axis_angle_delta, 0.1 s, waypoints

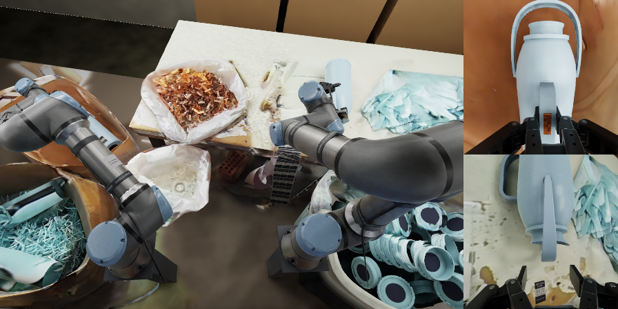R 468 -488 116, 20 -56 -80, -21 -83 52, 64. L 699 725 -141, 6 -26 -96, 74 -64 22, 23. Camera -169 -45 998, 49 -2 -87, -4 -100 0

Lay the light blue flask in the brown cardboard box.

right position: 0.0 -0.1 0.0; rotation: -0.67 0.61 0.42 0.3; gripper: 6.4
left position: 0.0 0.0 -0.6; rotation: 0.54 -0.67 0.52 0.1; gripper: 0.0
